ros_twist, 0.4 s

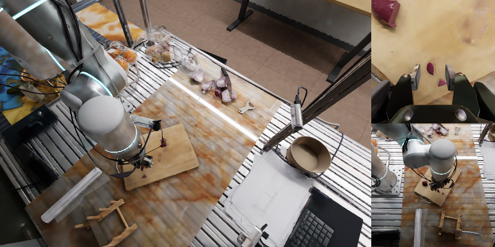R 394 -68 52, 0 0 -100, 90 45 0, 40. Camera 658 -83 790, -31 34 -89, 75 67 0

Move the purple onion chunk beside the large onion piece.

twist: {linear: {x: -0.009, y: 0.256, z: 0.002}, angular: {x: 0.00, y: -0.01, z: 0.58}}
gripper: {position: 0.040}
